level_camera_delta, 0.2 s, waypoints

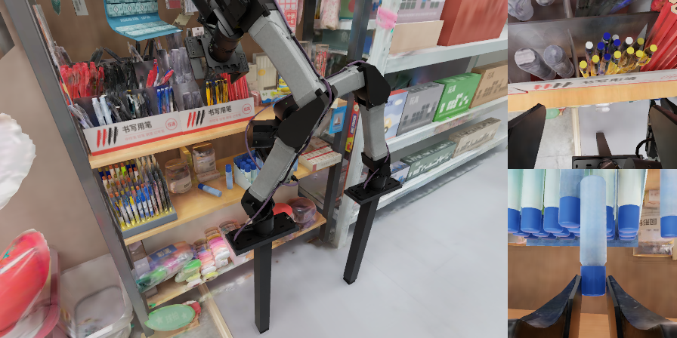R 19 448 818, -26 81 52, -87 3 -49, 20. L -104 182 745, -36 57 74, 90 -1 44, 87. Camera 604, -1 53 85, 100 1 0

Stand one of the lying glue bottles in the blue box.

R488539501501499499490
